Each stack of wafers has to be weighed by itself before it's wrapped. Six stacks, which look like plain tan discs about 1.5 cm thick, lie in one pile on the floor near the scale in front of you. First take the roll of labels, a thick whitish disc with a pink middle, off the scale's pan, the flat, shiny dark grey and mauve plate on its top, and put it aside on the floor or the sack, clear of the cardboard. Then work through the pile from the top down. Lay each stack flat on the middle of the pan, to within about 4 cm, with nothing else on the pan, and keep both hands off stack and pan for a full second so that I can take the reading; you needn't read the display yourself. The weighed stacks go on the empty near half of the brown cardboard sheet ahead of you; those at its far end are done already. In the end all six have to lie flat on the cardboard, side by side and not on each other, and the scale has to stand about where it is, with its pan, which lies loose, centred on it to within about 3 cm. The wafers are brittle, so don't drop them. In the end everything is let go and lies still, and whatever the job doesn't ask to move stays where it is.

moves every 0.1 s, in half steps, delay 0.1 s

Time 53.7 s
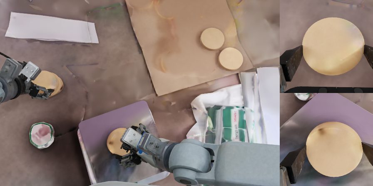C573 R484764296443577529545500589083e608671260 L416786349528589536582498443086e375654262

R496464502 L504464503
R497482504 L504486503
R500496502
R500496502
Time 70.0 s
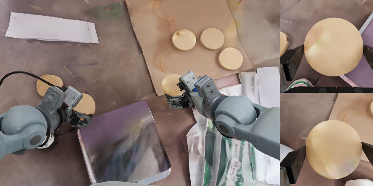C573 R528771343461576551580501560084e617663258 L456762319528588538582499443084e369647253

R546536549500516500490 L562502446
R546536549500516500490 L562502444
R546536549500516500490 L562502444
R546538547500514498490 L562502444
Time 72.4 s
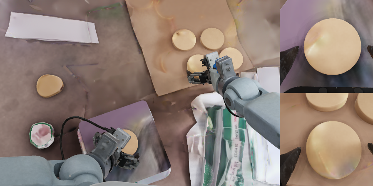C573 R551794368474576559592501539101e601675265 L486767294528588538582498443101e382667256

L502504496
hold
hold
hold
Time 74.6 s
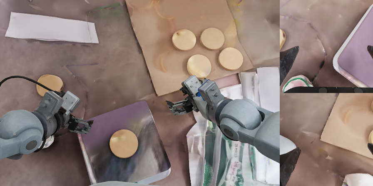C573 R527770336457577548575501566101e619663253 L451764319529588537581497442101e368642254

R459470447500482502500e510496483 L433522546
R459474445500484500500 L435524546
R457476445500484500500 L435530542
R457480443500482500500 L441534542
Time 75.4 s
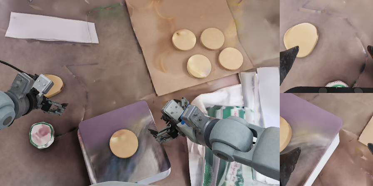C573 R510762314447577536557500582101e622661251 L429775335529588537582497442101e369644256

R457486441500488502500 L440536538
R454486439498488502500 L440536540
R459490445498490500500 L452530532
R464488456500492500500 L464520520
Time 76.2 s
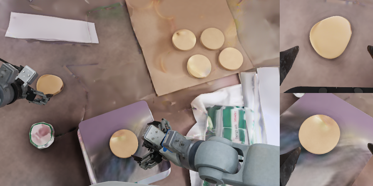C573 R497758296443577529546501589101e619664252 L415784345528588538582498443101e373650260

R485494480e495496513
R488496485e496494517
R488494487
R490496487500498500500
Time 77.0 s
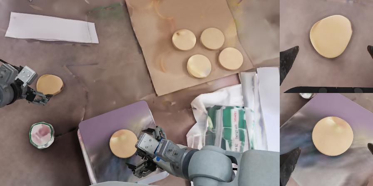C573 R493757290442577528545501589101e618664253 L415785345528588537582498443101e373651259

Re499494510
hold
hold
hold
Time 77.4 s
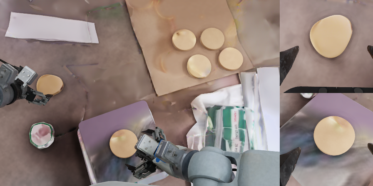C573 R493757290442577529545501589101e617665255 L415785345528588537582498443101e374652260

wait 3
R493512507 L507514505
R484524514 L511528509
R482532514 L513532510
R483532512 L505532511
R485530510 L503530512
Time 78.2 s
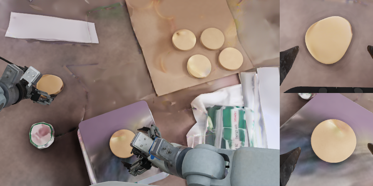C573 R489761293442576529545501589101e614667257 L418790347529588537582498443101e376655261

R487526510 L503526512
R489522507e482506518 L503520512
R491520505e484502520 L501516512
R495516507 L501512510
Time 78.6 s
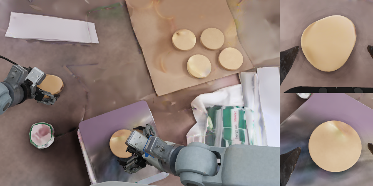C573 R486766294442576529545501589101e611669259 L419795348528588537582497443101e380660264

R497514504 L501510508
R498508502 L501506506
R500506500 L500502504
R500504498500500500467 L498498504500502500467
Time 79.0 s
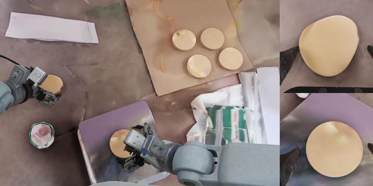C573 R485767295442576529545501589101e609670261 L419797349528588537582498443101e381661264

R500502498500500500467 L500496504500502500467
R502504498500500500476 L498498504502500502476
R502504498500500500485 L500500500500500500482
R502488498500500500485e503488512 L504486498500502500482
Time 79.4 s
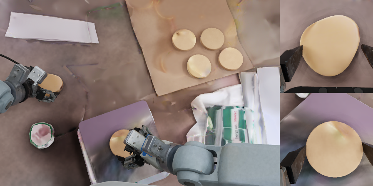C573 R485767295442576529545501589084e609670261 L419797350528588537582498443087e381661264

R502474498500500500485e508482513 L498470500500500500482
R498456500 L498454504
R498448502 L499446506
R498464504 L505464505
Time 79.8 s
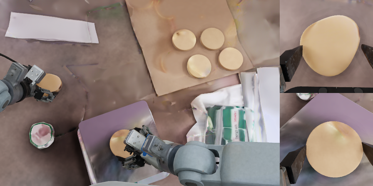C573 R486761294443577528545501589084e611667262 L419790349528589537582498443087e378657263

R498484504 L505486505
L502498502
hold
hold
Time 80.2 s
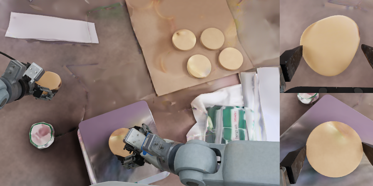C573 R485759295442576529545501589084e611666263 L419788349528588537582498443087e377655263

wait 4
R507500521
R513502541
R522506562500506500490 L513486490
R525506570500510498490 L526474479
R525506572502510498490 L540466467
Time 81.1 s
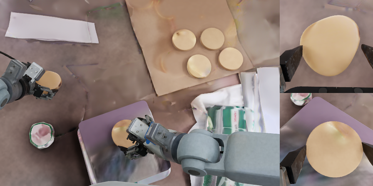C573 R489760304443577530548501588084e612664264 L421786348528588538582498443087e375654261

R523506572502510500490 L547464458
R522506568500512500490 L551460455
R523506570500514500490 L553458457
R521504570500514500490 L553458457
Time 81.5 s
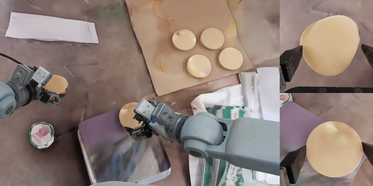C573 R493760316446577534555501584084e611663265 L428779342528588538582499443087e372649258

R521504570500516500490 L553458457
R523504570500516500490 L551460455
R523506570502516500490 L549460456
R523508570502516500490 L551462455
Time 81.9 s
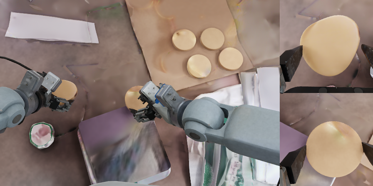C573 R498761332451577541564501576084e609664267 L438770333528588538582498443087e369645255

R522508568500518500490 L553464455
R524514568500518500490 L554470451
R522520568500518500490 L554476449
R522528564500518500490 L556486449
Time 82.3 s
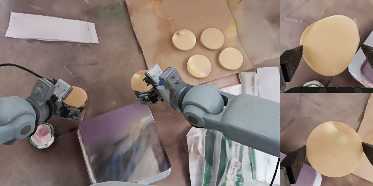C573 R502763343455577546572501569084e606666269 L447764326528588538582499443087e368644254

R522532562500516500490 L560494446
R523538558500516500490 L564498444
R523540558500518500490 L563500442
R521542556500518500490 L562500444
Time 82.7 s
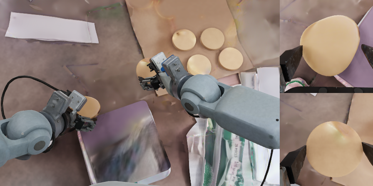C573 R506769356461576551580501560084e601669271 L457762318527588538582499443087e370647254

R521542556500516498490 L561502442
R523542556500514498490 L559502442
R523540558500514500490 L559502442
R525542557500514500490 L560500444
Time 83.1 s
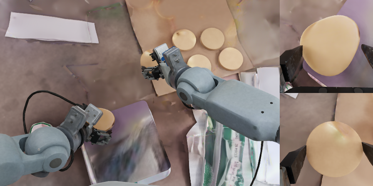C573 R510777367467576555586501551084e593673274 L468762308528588538582499443087e373653254

R525542555500514500490 L562500444
R522542548500512500490 L556502449
R519540538500508498490 L547504454
R516536530498506498490 L536504463
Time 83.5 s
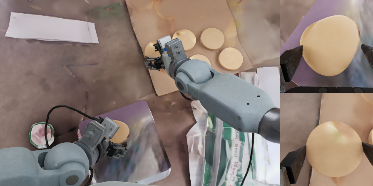C573 R513784377471576558590501544084e584676276 L479762299528588538582498443087e377661254

R510520517 L523502475
R507518511e479512496 L516508482
R503520508e477514497 L512516486
R500524504 L512520484
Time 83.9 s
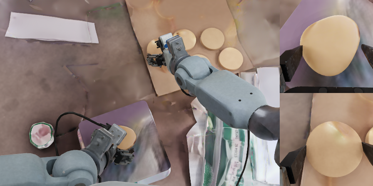C573 R515789381473577558591500542084e578677278 L483763296528588537582498443087e379665254

R502522504 L508516487
R502518504 L507514489e509506511
R502518502 L509512489e507506511
R502518502 L509512491
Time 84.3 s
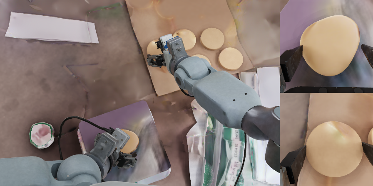C573 R515792382473577558591501542084e574679278 L485766294528588537582498443087e381667255

R502514502 L507510491
R502510500500502500519 L503508496500500500516
R500506500500500500519 L502506496500500500516
R496504498500500500515 L502504496500500500513
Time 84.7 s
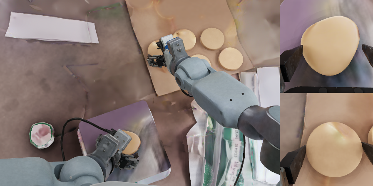C573 R516794383473577558591501541097e572679278 L486767294528588538582498443097e382668255

R498504498500500500505 L499504494
R498502498 L499504494
R500504496 L501504494
R500502498 L502502496
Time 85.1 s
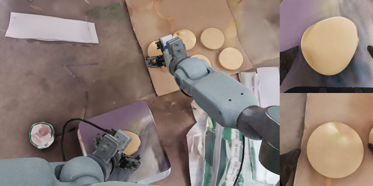C573 R516794383473576558591501541101e571679278 L486767293528588537582498443101e382668255

R500502498
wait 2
R497480494 L494482499
R497460490 L490462497
R489446477500494502500 L473452493
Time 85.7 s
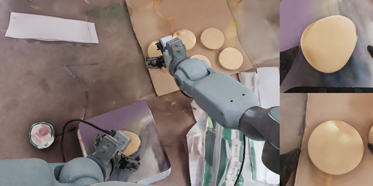C573 R516793381474577558591500541101e574679277 L485765292528588537582498443101e381667255

R481440464502490502500 L461452491
R480448448500488502500 L446462486
R475456441500486502500 L443472483
R476460438500486502500 L439478479
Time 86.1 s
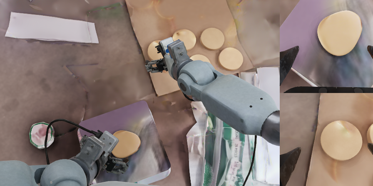C573 R514782372469577556588501548101e589676273 L475757290528588538582498443101e373654252

R476462436500486500500 L439480477
R478462436500484500500e545494470 L439480477
R478462436500484502500e543494471 L437480479
R480462438500486502500 L437482477
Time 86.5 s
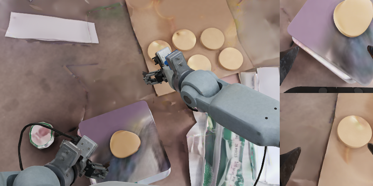C573 R511776361464577553583500555101e597674269 L464754287528588538582498443101e366641248

R480460438500484500500 L437482477
R478462436500482500500 L437482477
R481462440500482502500 L437482479
R480466436500482502500 L447486482
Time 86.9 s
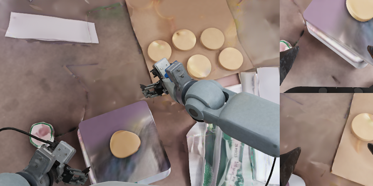C573 R507769349458577549576501564101e605671265 L451750283529588538582498443101e362626244

R484470435500482500500 L458488485
R482476432500482500500 L479492491
R480478432500482500500 L492496497
R479482428500482500500
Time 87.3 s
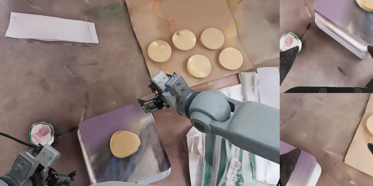C573 R504764336452576543568500573101e611667263 L444748280528588537582498443101e362617242

R481484430500482500500
R483488428498484500500
R483488430500484500500
R481486428500484502500
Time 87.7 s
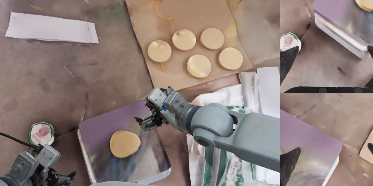C573 R500761320447577537557500582101e615664260 L444748280528588537582498443101e362617242

R481488426498486502500
R481490428498488500500
R481490428500488500500
R491494457500492500500
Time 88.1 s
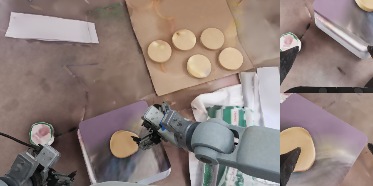C573 R497759308444576532550501586101e617663258 L444748280528588537582498443101e362617242

R493496461498494500500
R491494461
R490494455500496500500
R494496470e503490508
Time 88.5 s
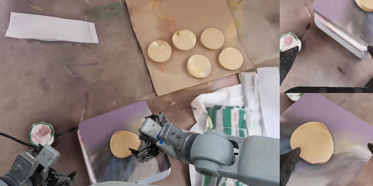C573 R495758300443576530547501588101e618663256 L444748280528588537582498443101e362617242

R497496478e501490512
R496494482
R491494477
R494496481
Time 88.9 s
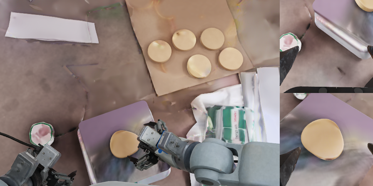C573 R494758295443576529546501589101e618662257 L444748280528588537582498443101e362617242

R496498482500498500500
R498498484
R498498484
R498498484e499494508
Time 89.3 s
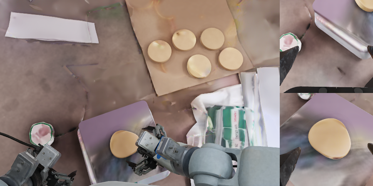C573 R493757292442576529545501589101e618662257 L444748280528588537582498443101e362617242

R499498490e499494510
hold
hold
hold
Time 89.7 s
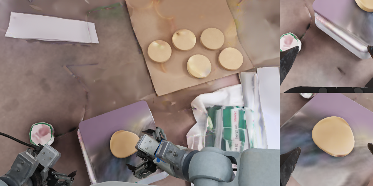C573 R493757290442576529545501589101e618662257 L444748280528588537582498443101e362617242

hold
R493512505
R487524508
R487532510
R487532510
R487530508
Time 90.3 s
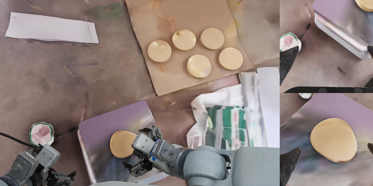C573 R490762292442576529545501589101e614665259 L444748280528588537582498443101e362617242

R487526508
R489520507
R491518507
R493514505
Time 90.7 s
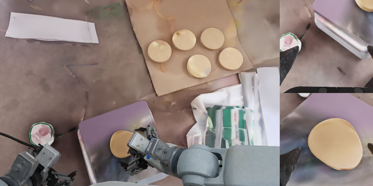C573 R487766293442576529545501589101e611668261 L444748280528588537582498443101e362617242

R495512505
R498508502e493498511
R500504502e497496510
R502502502500500498467
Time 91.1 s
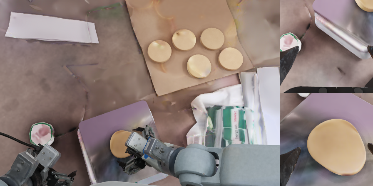C573 R486767294442576529545501589101e610668262 L444748280528588537582498443101e362617242

R502500502500500500467
R502500502500500500476
R502502502500500500483
R502488502500500500483
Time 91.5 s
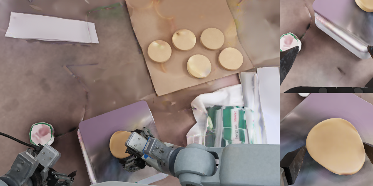C573 R486767294442576529545501589086e610668262 L444748280528588537582498443101e362617242

R502472502500500500482
R498454502
R496446502
R496464502
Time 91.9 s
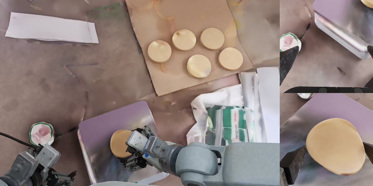C573 R487762294443577528545501589086e611666262 L444748280528588537582498443101e362617242

R496486502
hold
hold
R510500519
R520502536
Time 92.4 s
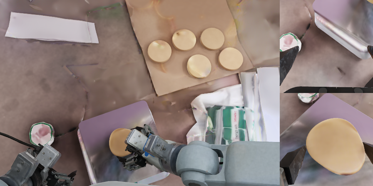C573 R486759294442576528545501589086e612665263 L444748280528588537582498443101e362617242

R533502558502506500490
R538504564502510500490
R540504566500510500490
R540504566500512500490
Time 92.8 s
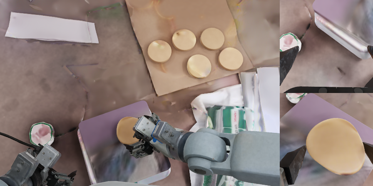C573 R493760305443576531549501587086e614662263 L444748280528588537582498443101e362617242

R539502568502514500490
R538504564500512500490
R538504564500514500490
R541504570502516500490
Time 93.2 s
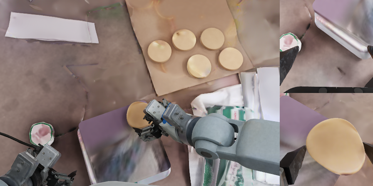C573 R500761316446576535556501583086e616660263 L444748280528588537582498443101e362617242

R538504566502516500490
R540504566500516500490
R540506566500516500490
R538508566502516500490
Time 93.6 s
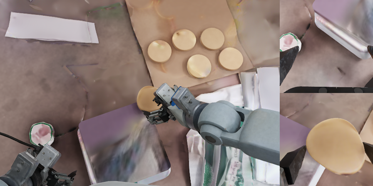C573 R509762330451577542566501575086e615660263 L444748280528588537582498443101e362617242

R536518562502516500490
R533526558500514500490
R533540552500514500490
R528546549500516500490e477534497
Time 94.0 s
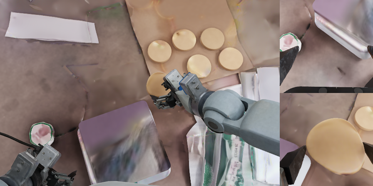C573 R516767342456576547573501568086e613662264 L444748280528588537582498443101e362617242

R527554541498516500490e473538495
R527556539500514500490
R527556541500512500490
R527556541500512500490
